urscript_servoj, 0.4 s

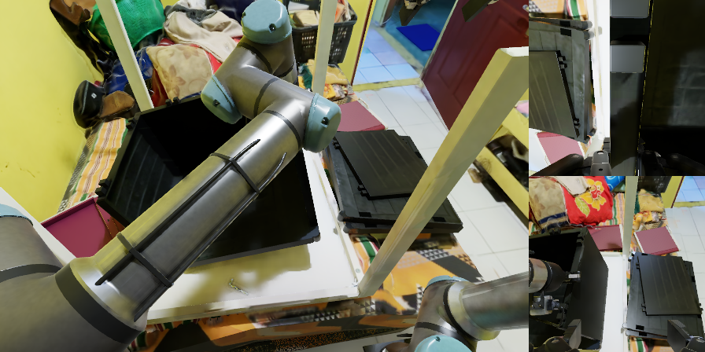R joints -42 -79 -43 -127 68 -136, 380 -229 725, 49 -1 -87, -1 -100 0, 88. L joints 42 -80 75 -110 -85 -47, 564 -83 425, 34 -25 -91, 3 97 -26, 26. Camera 10 60 871, 63 -9 -77, -14 -99 0
servoj([-0.7366, -1.3834, -0.7450, -2.2220, 1.1924, -2.3677]) # right
rq_move(0) # right
servoj([0.7409, -1.3987, 1.3074, -1.9136, -1.4901, -0.8257]) # left
rq_move(181) # left

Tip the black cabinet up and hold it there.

servoj([0.9151, -1.4959, 1.3190, -1.9380, -1.6773, -0.7423]) # left
rq_move(254) # left
